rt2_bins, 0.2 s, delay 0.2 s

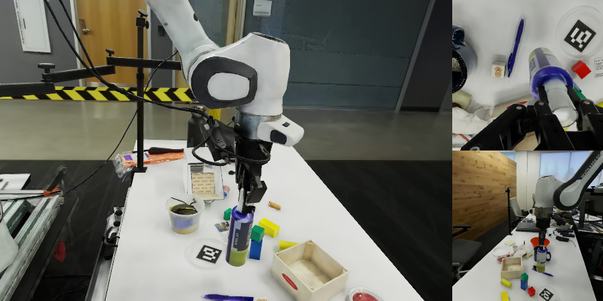R 517 43 227, -1 0 -100, -8 100 0, 25. Camera 354 -507 607, 18 90 -41, 98 -15 9

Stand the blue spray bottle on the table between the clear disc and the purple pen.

0 127 128 117 128 128 128 254
